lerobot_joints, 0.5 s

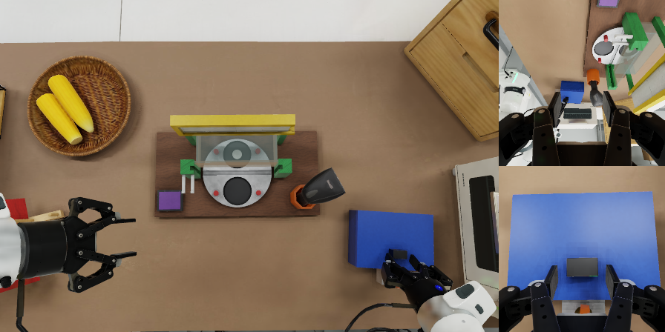R joints -26 -58 51 -175 61 143 -22, 357 -340 81, 44 -1 -90, -9 -100 -3, 56. L joints 18 -25 -17 -126 -46 98 -80, 437 225 311, 3 -60 -80, 100 5 0, 53. Camera 484 11 870, 13 1 -99, -1 -100 -1
{"right_j1.pos": -25.9, "right_j2.pos": -58.3, "right_j3.pos": 51.0, "right_j4.pos": -175.0, "right_j5.pos": 61.0, "right_j6.pos": 142.6, "right_j7.pos": -21.8, "right_grip.pos": 64, "left_j1.pos": 17.6, "left_j2.pos": -24.8, "left_j3.pos": -17.3, "left_j4.pos": -126.5, "left_j5.pos": -45.5, "left_j6.pos": 98.1, "left_j7.pos": -80.1, "left_grip.pos": 61}

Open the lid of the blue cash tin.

{"right_j1.pos": -27.7, "right_j2.pos": -54.1, "right_j3.pos": 53.3, "right_j4.pos": -174.1, "right_j5.pos": 64.2, "right_j6.pos": 146.5, "right_j7.pos": -24.5, "right_grip.pos": 64, "left_j1.pos": 17.6, "left_j2.pos": -24.8, "left_j3.pos": -17.3, "left_j4.pos": -126.5, "left_j5.pos": -45.5, "left_j6.pos": 98.1, "left_j7.pos": -80.1, "left_grip.pos": 61}
